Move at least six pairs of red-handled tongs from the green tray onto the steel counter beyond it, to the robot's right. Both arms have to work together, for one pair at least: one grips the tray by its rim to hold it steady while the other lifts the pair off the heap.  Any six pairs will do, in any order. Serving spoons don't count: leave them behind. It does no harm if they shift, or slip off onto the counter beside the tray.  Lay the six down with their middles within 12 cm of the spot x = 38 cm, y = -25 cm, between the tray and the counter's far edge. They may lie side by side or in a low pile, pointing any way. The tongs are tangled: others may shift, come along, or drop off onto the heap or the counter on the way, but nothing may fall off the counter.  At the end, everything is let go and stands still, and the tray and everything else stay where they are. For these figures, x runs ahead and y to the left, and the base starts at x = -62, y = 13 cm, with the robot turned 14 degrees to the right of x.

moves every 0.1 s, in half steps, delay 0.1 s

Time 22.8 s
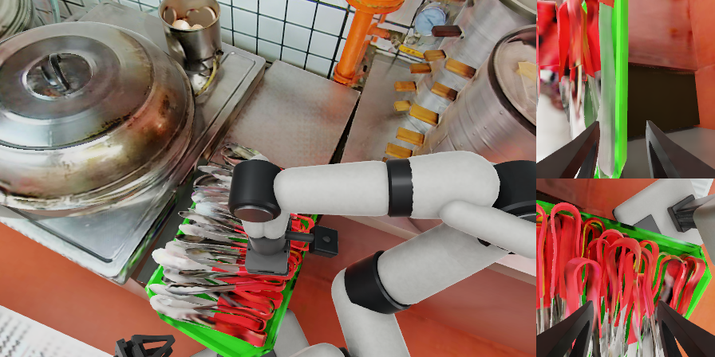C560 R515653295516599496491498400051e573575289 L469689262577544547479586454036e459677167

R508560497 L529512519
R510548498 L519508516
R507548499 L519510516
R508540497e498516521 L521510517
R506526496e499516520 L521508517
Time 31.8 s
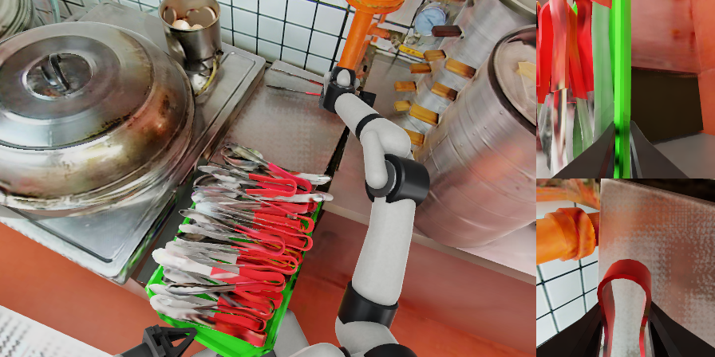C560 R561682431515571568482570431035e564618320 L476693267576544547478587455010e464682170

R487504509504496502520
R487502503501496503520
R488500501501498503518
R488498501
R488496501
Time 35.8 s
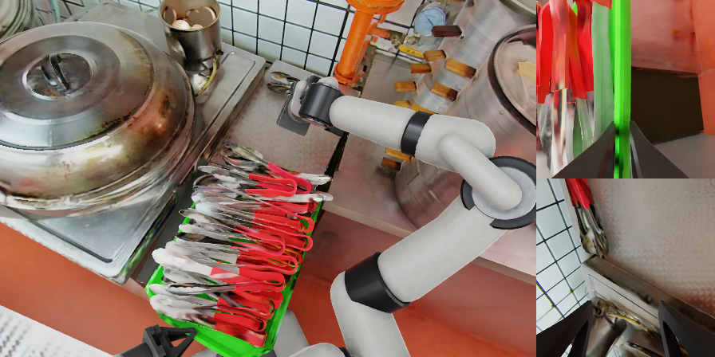C560 R524650385492575566464560428053e582585299 L476693267576544547478587455010e464682170

R453470446502498514500
R456472445500498513500
R459472444501498512500
R460474440501498512500
R461476438500498513500
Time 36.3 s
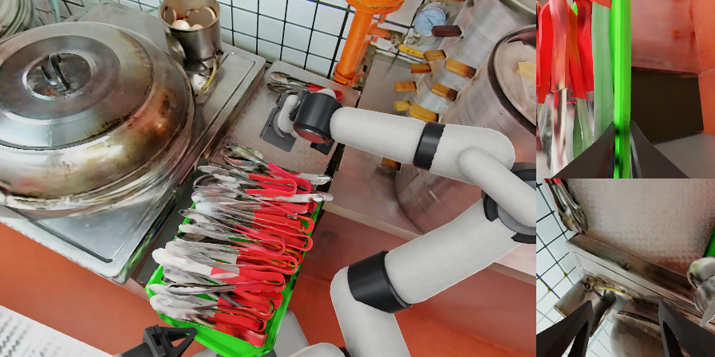C560 R514646370483574565459554427053e585583295 L476693267576544547478587455010e464682170

R466480438501500507500e510492485
R467480435501500498500e493482483
R472484435500500491500
R478490436500500487500
R482494433500500482500
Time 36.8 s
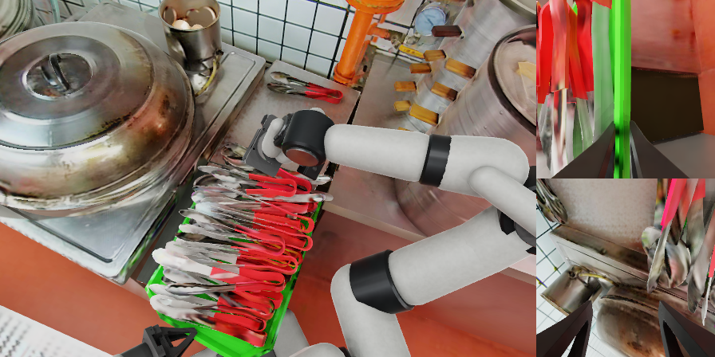C560 R506644351486576563459553426053e582577289 L476693267576544547478587455010e464682170

R483496431500500482500e460462473
R489498432501500480500e464468473
R494506430498502481500
R496508431499500479500
R499508435501500480500e465474472
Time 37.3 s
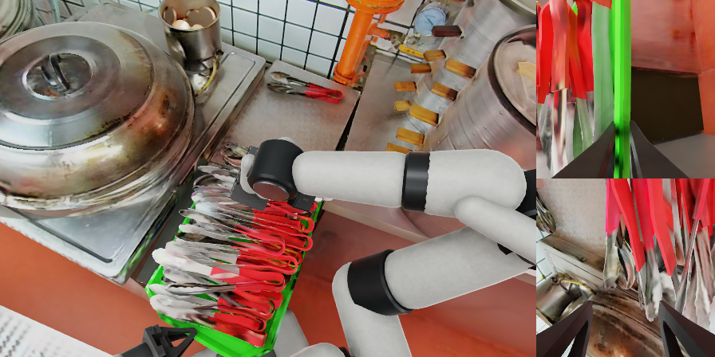C560 R504645334498579561467557425053e573568281 L476693267576544547478587455010e464682170

R501510434500500482500e472484480
R502516432497500483500
R505516431498502481500
R504512433501502480500
R502510441502500483500e471492486
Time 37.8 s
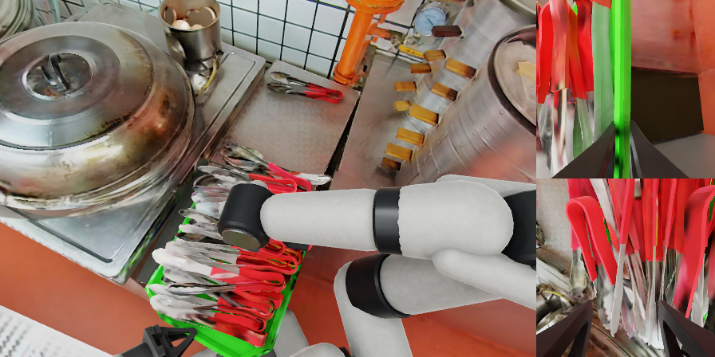C560 R505649315513580559476560424053e564563274 L476693267576544547478587455010e464682170

R502506463502500487500e493506514
R498506468497500492500
R496506467498500495500
R498504468501500494500
R496502476501500494500e494504513
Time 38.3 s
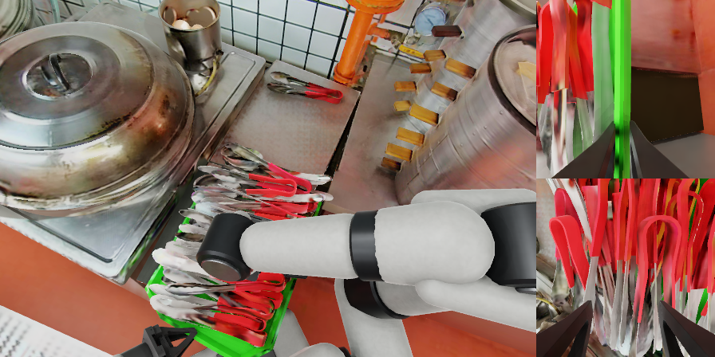C560 R506651306520579558480561424053e560562272 L476693267576544547478587455010e464682170

R496502480e500510527
R495504482497498496500
R497502483
R496500485501500498500e498506517
R496500485501500498500e499510524
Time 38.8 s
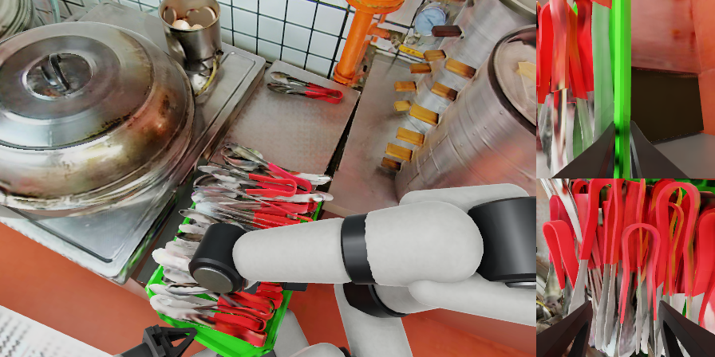C560 R506652302523578558482562424053e559563274 L476693267576544547478587455010e464682170

R495504484496500498500
R496500489
R496496496
R497496496e502506514
R496498498e502506514
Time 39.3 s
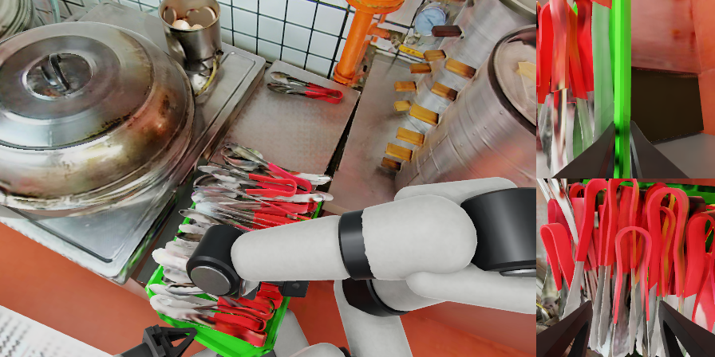C560 R506652301524578558483562423053e559564276 L476693267576544547478587455010e464682170

R495500497
R495496497
R495496497
R495496497
R495496497
R495496497
R495496497
R495496497
R496498498
hold
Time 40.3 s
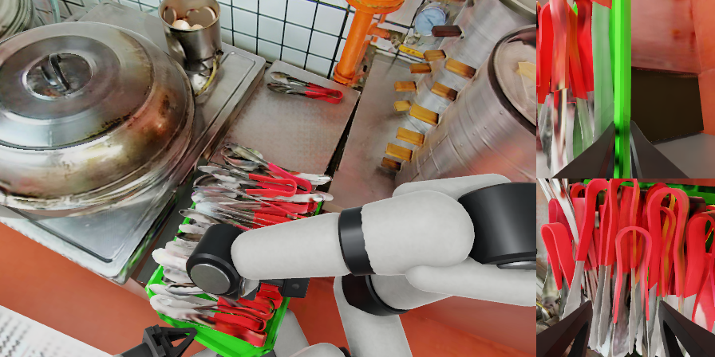C560 R506653301524578557483562423053e559565278 L476693267576544547478587455010e464682170

hold
R504526511500502500500
R508552524500506500500
R513554524501506498500
R514544522e505536563
R513538529e518546571
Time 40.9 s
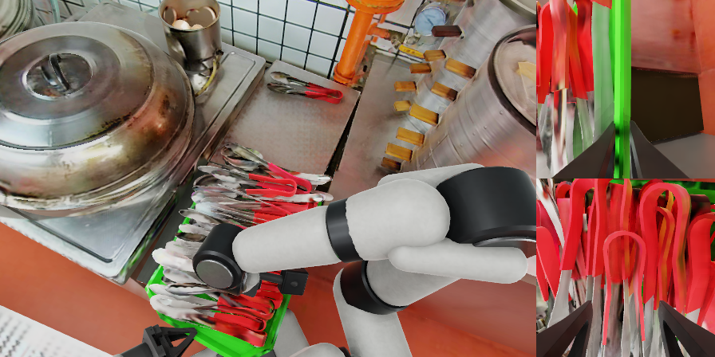C560 R508662306526578558482562424053e558569285 L476693267576544547478587455010e464682170

R510534521
R507522512
R504510511502502501460e510520525
R504504506500502500460e510518521
R502502501499502502462
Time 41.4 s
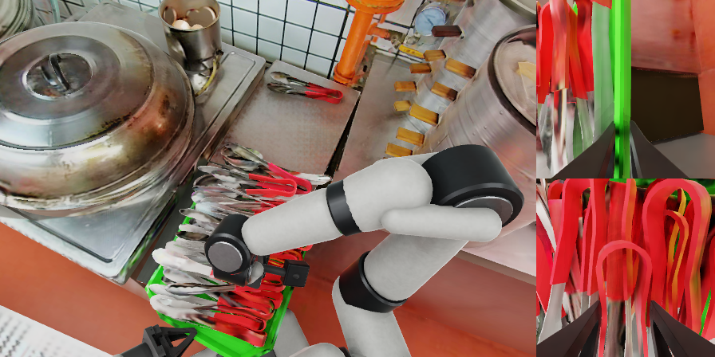C560 R509666309525578558481562424035e560575293 L476693267576544547478587455010e464682170

R498502499499502502466
R501502498498502499466
R501502498498502499466
R494482486
R487464471
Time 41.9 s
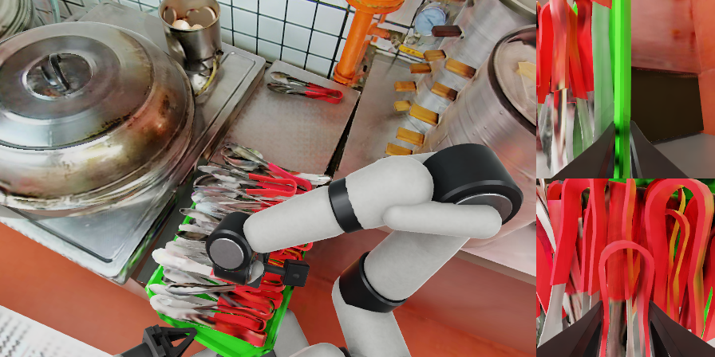C560 R509665307526579556480561423035e562575293 L476693267576544547478587455010e464682170

R487430476494500504490
R492408489486502506490e543490481
R497404519483504512490e554504495
R506414543483504512490
R506452532491504505490
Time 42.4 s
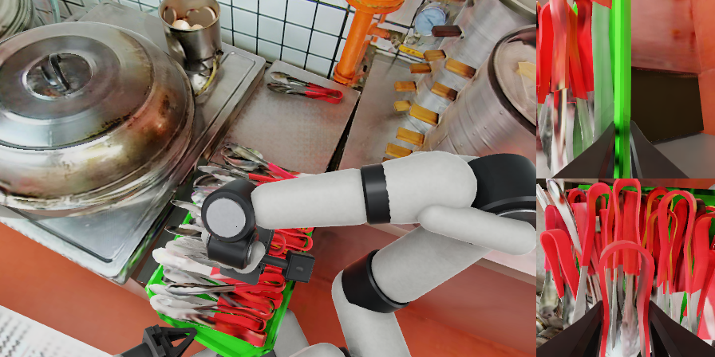C560 R508646307523587544477549416035e567573289 L476693267576544547478587455010e464682170

R500482513
hold
hold
hold
R502500532503504504490
R501500561505506507490
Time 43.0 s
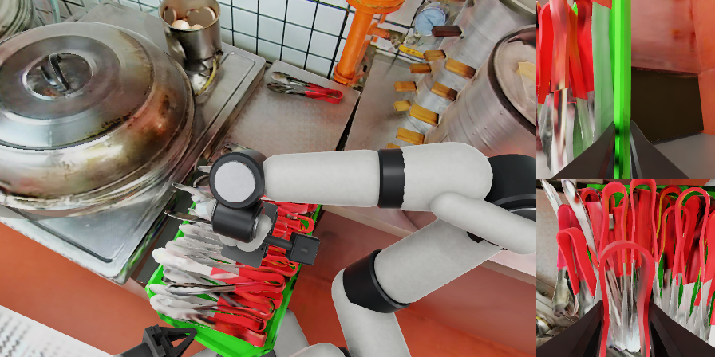C560 R508643310522587545475549417035e570574290 L476693267576544547478587455010e464682170

R502502577504508511490
R501502547501506507490
R501502547501506507490e506514514
R500500563505508509490
R499500573504510511490
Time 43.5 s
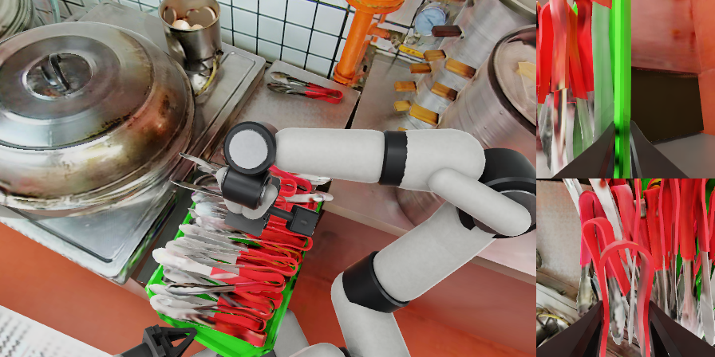C560 R508643328518586548466551421035e572580297 L476693267576544547478587455010e464682170

R500504545499506506490
R501504547499506506490
R502502563503506508490
R500502576504510511490
R503506544502506505490e500514513
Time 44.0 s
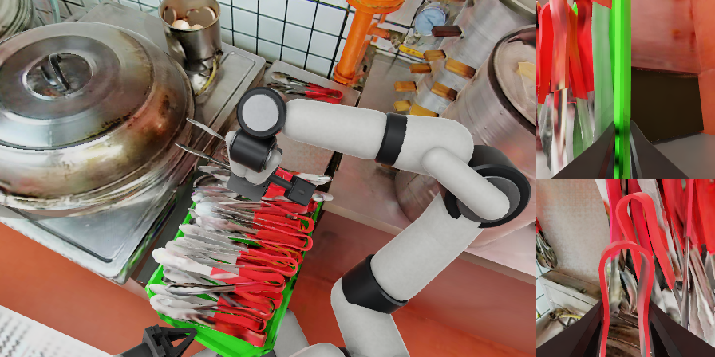C560 R508644343515586549457550425035e573587302 L476693267576544547478587455010e464682170

R503506544502506505490
R503504557502506510490
R508506575504508511490
R506510543499506506490
R506510541501506507490e502514510
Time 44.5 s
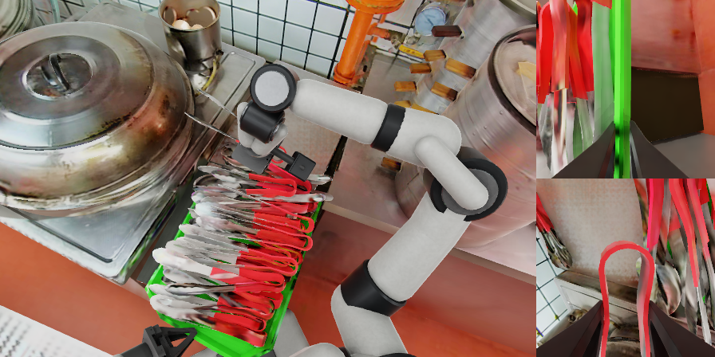C560 R510645356513585551451550429035e574593307 L476693267576544547478587455010e464682170

R510508556502506510490e504522511
R516508571503510513490
R512512544501506507490
R515514538500500500490
R519512552
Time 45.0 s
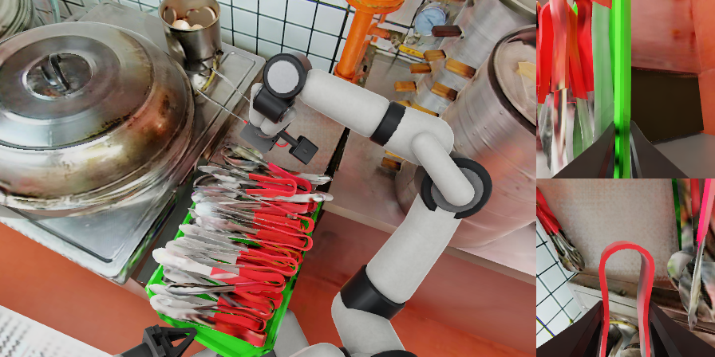C560 R513646369511584553446550432035e573600310 L476693267576544547478587455010e464682170

R525516566500500496490e482534518
R519526538e488512510
R517520533497496492490
R527516549501494489490
R536528558497496487490
